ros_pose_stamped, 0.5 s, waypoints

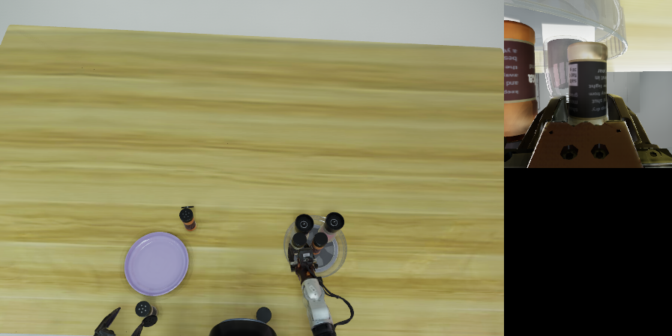R 330 -144 80, 91 21 -36, -21 98 3, 37. L 96 297 157, 86 -40 -30, 42 91 -1, 65. Camera 21 -2 1218, 44 0 -90, 5 -100 2
right_pose: {position: {x: 0.3304, y: -0.1438, z: 0.0803}, orientation: {x: -0.081, y: 0.821, z: 0.071, w: 0.561}}
right_gripper: {position: 0.0370}
left_pose: {position: {x: 0.0961, y: 0.2971, z: 0.1570}, orientation: {x: 0.173, y: 0.789, z: -0.130, w: 0.575}}
left_gripper: {position: 0.0650}

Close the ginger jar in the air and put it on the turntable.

right_pose: {position: {x: 0.3299, y: -0.1380, z: 0.0683}, orientation: {x: -0.095, y: 0.818, z: 0.074, w: 0.562}}
right_gripper: {position: 0.0000}
left_pose: {position: {x: 0.0648, y: 0.3028, z: 0.1398}, orientation: {x: 0.135, y: 0.802, z: -0.102, w: 0.573}}
left_gripper: {position: 0.0656}
